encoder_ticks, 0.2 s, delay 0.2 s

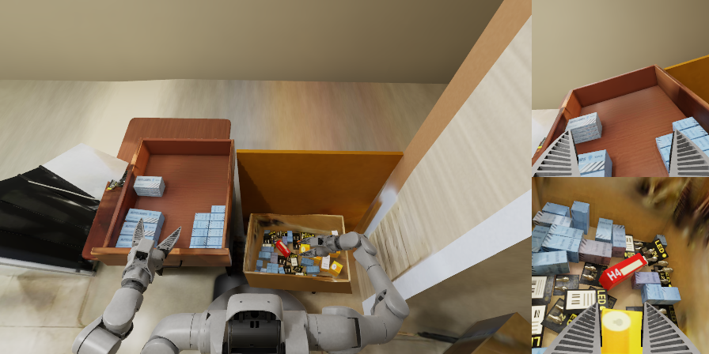R joints -42 -58 -30 -80 5 12 58, 448 -225 -293, 17 61 -77, 98 -3 19, 51. L joints 101 33 -121 -168 -129 68 19, 328 333 226, 93 0 -38, -11 -96 -26, 119. Camera -89 -10 1136, 57 -2 -82, 0 -100 2
1574,1391,1709,1137,2100,2188,2704,51,3193,2425,677,141,578,2826,2264,119

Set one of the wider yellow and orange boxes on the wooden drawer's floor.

1568,1325,1761,996,2166,2074,2752,49,3193,2425,677,141,578,2826,2264,119
